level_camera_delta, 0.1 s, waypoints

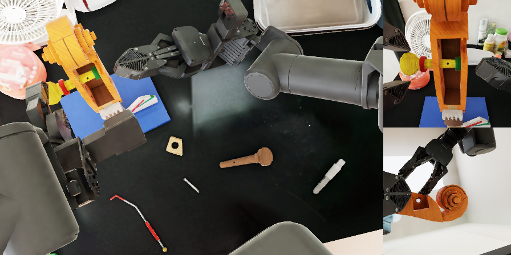R -120 695 236, -83 -42 -36, -44 11 89, 1. L -233 682 167, -30 70 65, 30 71 -64, 49. Camera 928, 0 98 18, 100 0 0

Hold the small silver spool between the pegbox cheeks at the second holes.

R524512512500501501501 L500490485500501499499
